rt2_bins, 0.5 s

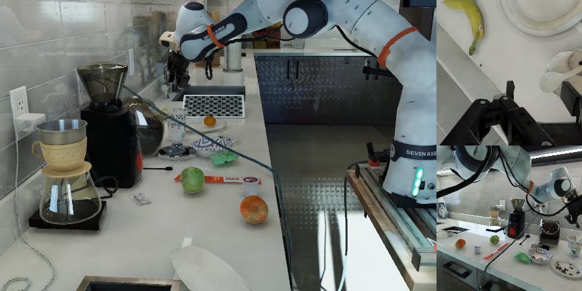R 725 -533 209, 30 -45 -84, -50 68 -54, 58. Camera 437 1143 490, 7 -95 -30, -100 -7 0

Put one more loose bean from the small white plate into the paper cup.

0 128 128 128 128 128 128 90
